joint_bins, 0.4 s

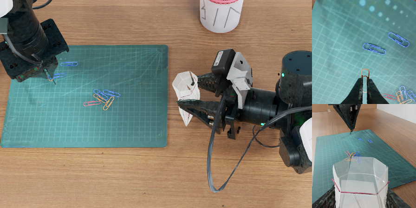R joints 13 123 40 63 -56 -15, 369 -16 70, 32 93 -19, 94 -33 -2, 48. L joints -2 119 90 -55 1 -32, 417 236 57, 9 -3 -100, 52 -85 7, 7. Camera -22 7 715, 50 5 -87, 4 -100 -3

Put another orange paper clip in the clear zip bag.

128 128 128 128 128 128 117 114 119 130 121 141 146 7
